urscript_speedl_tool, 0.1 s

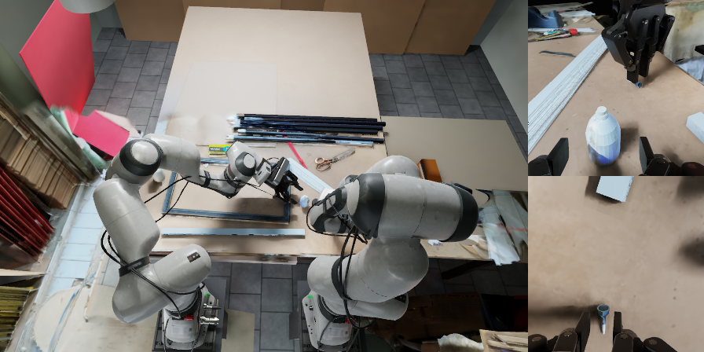R 305 1138 431, 0 100 0, -30 0 95, 25. L 173 1117 544, 80 47 -37, -41 -1 -91, 68. Camera 1169, 2 87 50, 100 -3 0

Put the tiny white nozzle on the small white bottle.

speedl(in_tool([-0.005, 0.007, 0.007, 0.00, 0.00, 0.00]), a=5) # right
rq_move(182) # right
speedl(in_tool([-0.003, -0.004, 0.036, 0.00, 0.00, 0.00]), a=5) # left
rq_move(60) # left
